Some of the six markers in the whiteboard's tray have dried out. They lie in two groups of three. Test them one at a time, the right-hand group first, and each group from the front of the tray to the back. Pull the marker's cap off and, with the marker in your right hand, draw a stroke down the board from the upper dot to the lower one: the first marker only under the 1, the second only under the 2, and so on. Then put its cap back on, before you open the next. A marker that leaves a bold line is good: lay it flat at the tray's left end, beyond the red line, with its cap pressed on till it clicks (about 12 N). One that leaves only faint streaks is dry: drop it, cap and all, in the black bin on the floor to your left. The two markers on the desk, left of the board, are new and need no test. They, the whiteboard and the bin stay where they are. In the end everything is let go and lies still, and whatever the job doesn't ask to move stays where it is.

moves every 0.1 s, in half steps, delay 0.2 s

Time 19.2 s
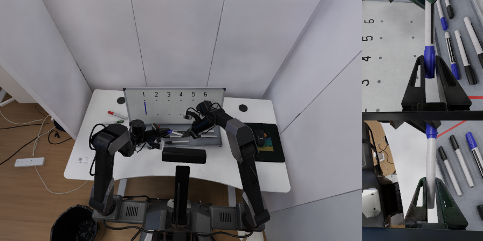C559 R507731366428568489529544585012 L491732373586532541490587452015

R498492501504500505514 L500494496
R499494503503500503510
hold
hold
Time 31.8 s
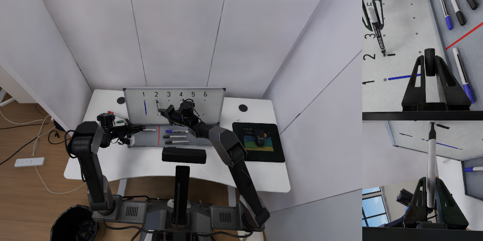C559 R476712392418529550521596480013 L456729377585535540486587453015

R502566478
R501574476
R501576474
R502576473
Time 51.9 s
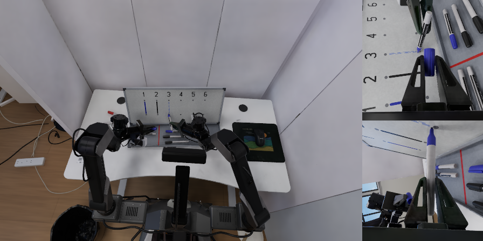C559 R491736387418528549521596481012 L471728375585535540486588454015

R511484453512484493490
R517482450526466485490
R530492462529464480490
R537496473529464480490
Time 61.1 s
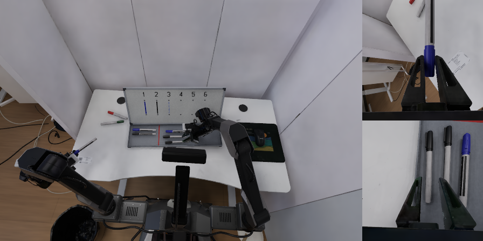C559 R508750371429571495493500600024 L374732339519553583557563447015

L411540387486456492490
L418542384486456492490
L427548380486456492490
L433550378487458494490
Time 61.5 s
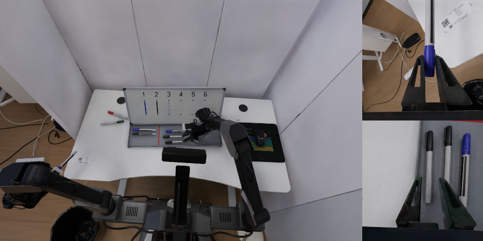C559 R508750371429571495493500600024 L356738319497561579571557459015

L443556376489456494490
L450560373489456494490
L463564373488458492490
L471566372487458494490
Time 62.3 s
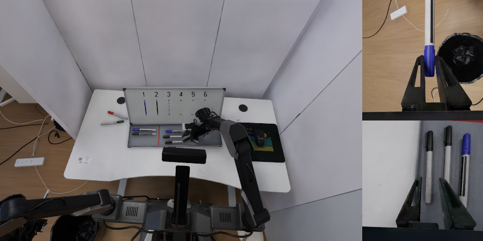C559 R508750371429571495493500600024 L338760273464575555588548492015

L509540445497482497490
L508528465499488496490
L506514483501494497490
L502506493
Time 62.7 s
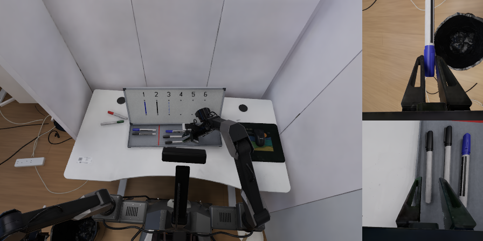C559 R508750371429571495493500600024 L338768259457578545589546504015

L500504496
hold
hold
hold
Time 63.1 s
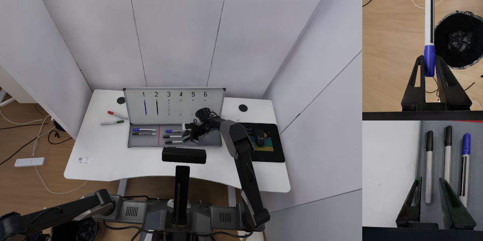C559 R508750371429571495493500600024 L339770258457579544589545505015

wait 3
R501524502 L500500500500500500523
R503548503500498500500 L500498500500500500523
R504554499 L500500500500500500518
R503548497
R503528501 L497486520503506501500
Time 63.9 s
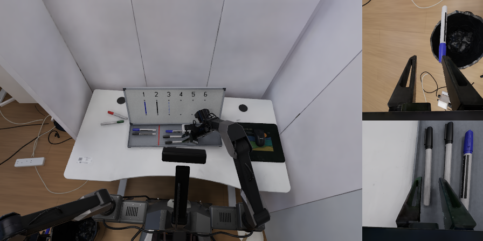C559 R508754372429571495492499600024 L339770257457579544589545506035

R503514503 L493474542503512501500
R503504503 L491456576507522502500
L491438602510532505500
R503502501500500500475 L498430617511538506500
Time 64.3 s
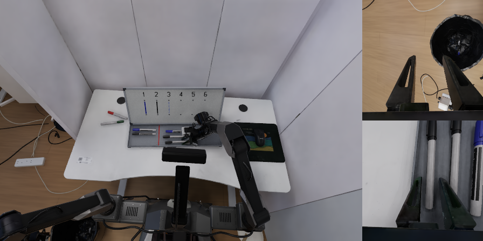C559 R508761371430571494492500600024 L339768262459578548589545504037

R503502501500500500475 L505428623509538507500
R503502501500500500488 L517432625509540507500
R503502501500500500488 L526434627511542506500
R503480501500502500488 L541440628513540506500
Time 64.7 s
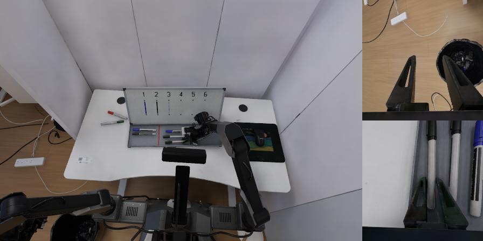C559 R508761371429571494491500600013 L338755283469572562587548487037

R502458499 L550444627513540506500
R499432498489508500490 L563448623513542506500
R495414498482516503490 L569450621511542506500
R490414497476524505490 L578456616510540505500
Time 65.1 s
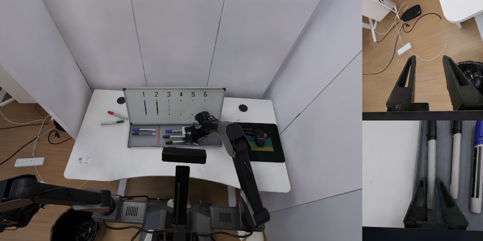C559 R509758370430571493493503600013 L346744306484565575579554471037

R488420492471526507490 L585458613513542506500
R485426484470524505490 L594462609513542506500
R484426481472524505490 L599466605513540506500
R484436481478520504490 L608468600513542506500
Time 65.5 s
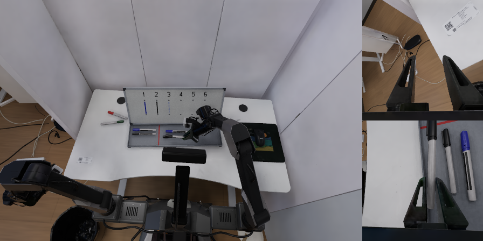C559 R508744370428569492512524596013 L360736327503557582568559456037

R486446482483516505490 L612470594514542508500
R489464483488510503490 L619474589514542508500
R492474486493504503490 L625478584514544508500
R494486491 L631482576514544508500
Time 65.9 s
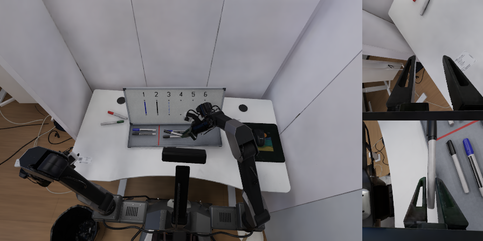C559 R506734367425566492525539589013 L375732344519551584556564448037

R496492495 L633484570514544508500
R497494497 L638488562513544506500
R497494497 L642492556513542506500
R497494497 L646496548513542506500
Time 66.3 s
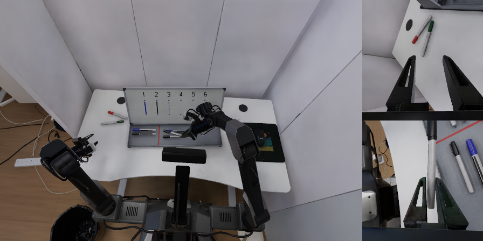C559 R505731366425565491526542587013 L400727361540544580537572442037

R496496495 L648498543514544503500
R499496496 L649504534511544502500
R499496498 L650510527510544503500
L653512517510544503500
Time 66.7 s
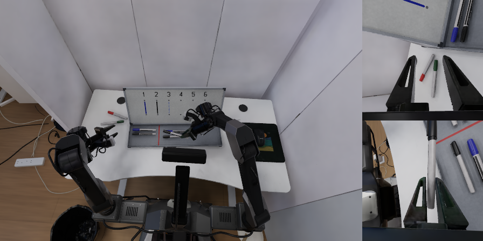C559 R505731366424565491526542587013 L425725372558538572519580443037

L651512512510542503500
L650514504510542503500
L647516496510542503500
L625516490508536503500
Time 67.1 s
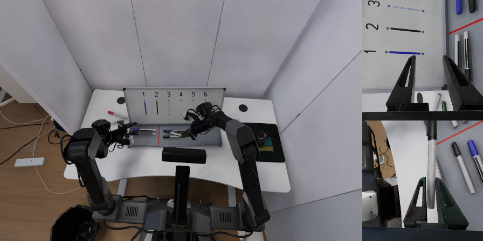C559 R505731366424565491526542587013 L452726376574535558502585447037

L603516488505530502500
L568512488503520503500
L545510489503512501500
L525506492500506500500
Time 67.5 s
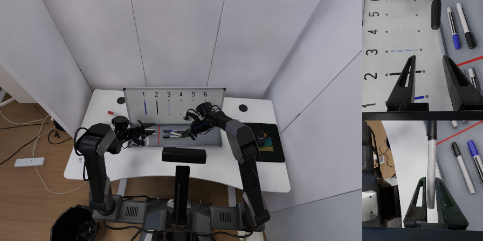C559 R505731366424565491526542587013 L473728376584533544490588453037

L513504495
L506502498
L504502499
L503502497
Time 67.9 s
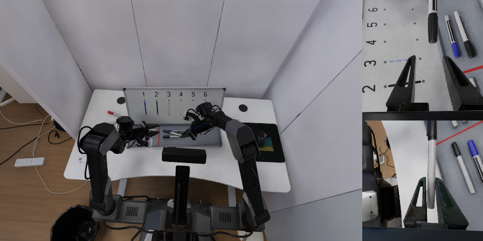C559 R505731365424565491526542587013 L477729375585533541488588455037

L503502497
L503502497
hold
hold
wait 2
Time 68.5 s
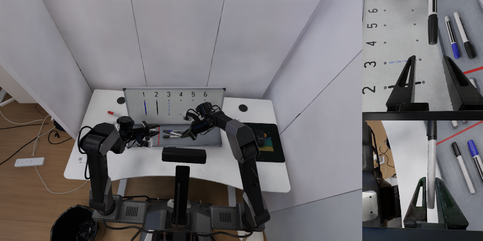C559 R505731365424565491526542587013 L477729375585533541488588455037

L527506492501500502500
L555512483
L560508479
L546506480
L523502489500502500486
L512498493500502500486
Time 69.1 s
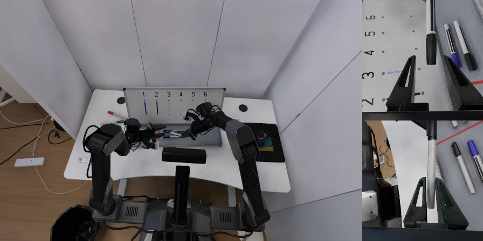C559 R505731365424565491526542587013 L485730373584534542487588455037

L504498499500500500469
L503498501500500500475
L500498500500500500486
L499500498500500500486
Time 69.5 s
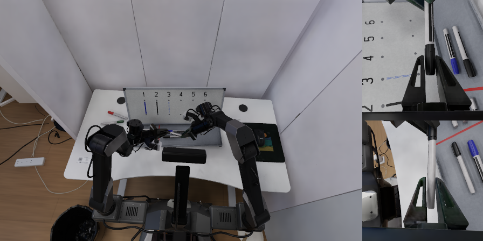C559 R505731365424565491526542587013 L488731372585534541486588455015

L499500498500500500486
R506500500 L493498503
R514500497 L485498506
R517498493 L475500508
R522498496 L466500513
R525500497 L454504520499492503490
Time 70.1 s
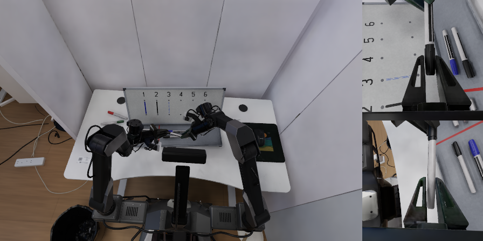C559 R505731365424564491525542587013 L488731371586533539486588455015

R527502498 L442506527500490504490
R532500498483522505490 L428498535500486504490
R518494497472536515490 L437484525500494500490
R514492497471538520490 L455478518
